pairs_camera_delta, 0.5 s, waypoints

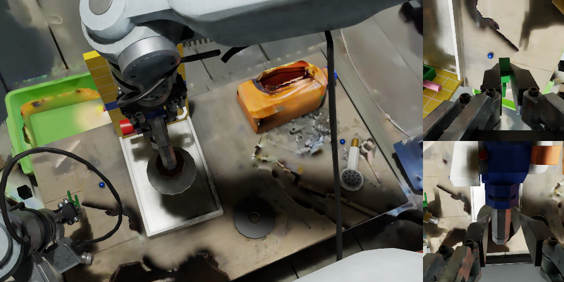R -81 -30 758, -1 31 95, 93 -34 12, 34. L -244 128 891, 12 -2 99, -85 51 12, 10. Camera 984, 0 -38 -92

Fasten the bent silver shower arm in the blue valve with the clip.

R: position x=+59 y=+26 z=-50 rotation rx=-0.2 ry=-0.1 rz=-0.3 grip=+1 | L: position x=+50 y=-64 z=-69 rotation rx=-8.7 ry=+15.8 rz=-25.9 grip=-10
